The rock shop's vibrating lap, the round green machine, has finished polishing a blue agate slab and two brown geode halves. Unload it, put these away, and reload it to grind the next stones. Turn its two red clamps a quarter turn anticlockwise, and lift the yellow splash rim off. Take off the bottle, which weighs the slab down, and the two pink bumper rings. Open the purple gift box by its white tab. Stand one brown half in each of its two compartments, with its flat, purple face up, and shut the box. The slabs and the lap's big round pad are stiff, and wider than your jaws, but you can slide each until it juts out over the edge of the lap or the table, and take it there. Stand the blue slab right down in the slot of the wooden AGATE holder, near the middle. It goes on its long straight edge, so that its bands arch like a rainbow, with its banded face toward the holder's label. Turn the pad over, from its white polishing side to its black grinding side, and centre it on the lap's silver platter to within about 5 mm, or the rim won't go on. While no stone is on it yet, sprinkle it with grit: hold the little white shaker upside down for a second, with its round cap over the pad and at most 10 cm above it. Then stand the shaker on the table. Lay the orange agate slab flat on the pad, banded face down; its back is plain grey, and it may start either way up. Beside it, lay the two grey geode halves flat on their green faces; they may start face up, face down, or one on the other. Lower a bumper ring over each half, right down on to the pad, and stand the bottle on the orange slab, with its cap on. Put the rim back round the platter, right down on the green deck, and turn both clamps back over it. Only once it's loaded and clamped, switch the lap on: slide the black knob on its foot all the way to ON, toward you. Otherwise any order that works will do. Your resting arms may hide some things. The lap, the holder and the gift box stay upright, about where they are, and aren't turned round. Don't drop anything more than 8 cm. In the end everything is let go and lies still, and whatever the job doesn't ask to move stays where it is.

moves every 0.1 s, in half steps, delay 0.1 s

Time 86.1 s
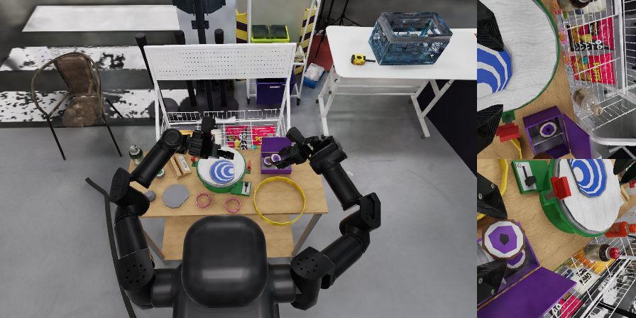C557 R547790436442577526544503590052e603737337 L491780432538586534591472469069e415731355

R537518516493504480500 L497512518507500524500
R521510511497502490490 L497504512503500514500
R520508507494504492490 L497504510503500510500
R522510509495504490504 L493506512503498512500
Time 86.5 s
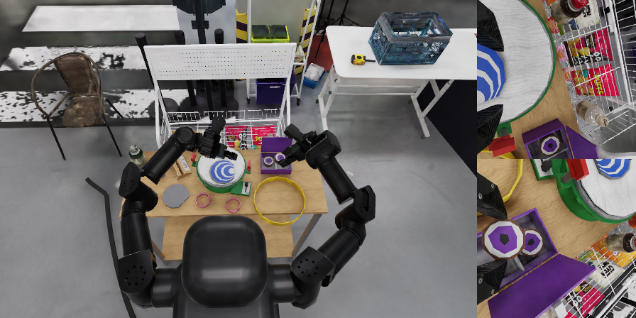C557 R553793438452585524547502588052e599734342 L491783435526589537593486467069e422728358

R520508509497502490500 L500504508503500512500
R520508505496502492490 L499502510503500510500
R516506505496504494490 L495502510502500508500
R516506507496504494504 L496502508502500508500
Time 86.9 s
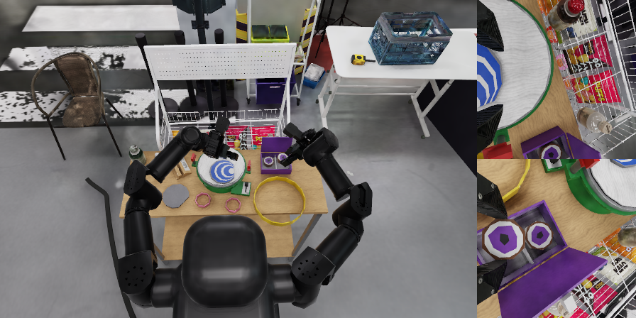C557 R556795440459588522548501588052e596732344 L492785436519590538594494466069e426726358

R516506507496502492500 L495502510504498508500
R516506505496502494490 L498502508504500508500
R508504502 L498500506e508484502
R506502500498502498504 L498496504e502486502
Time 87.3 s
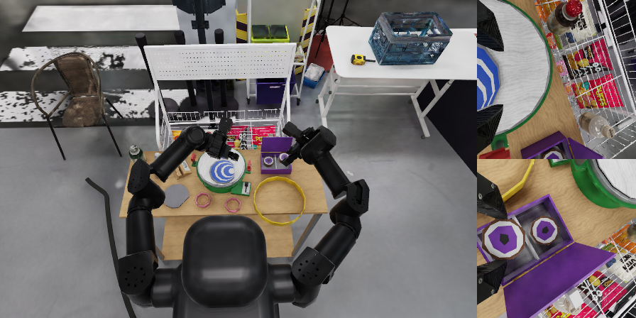C557 R558796441463590521549500587052e594732346 L492786437515591539594499466069e428725359

L494496506
R502498500500500500490 L496496506
L496496504
R504500500500500502504 L498498502
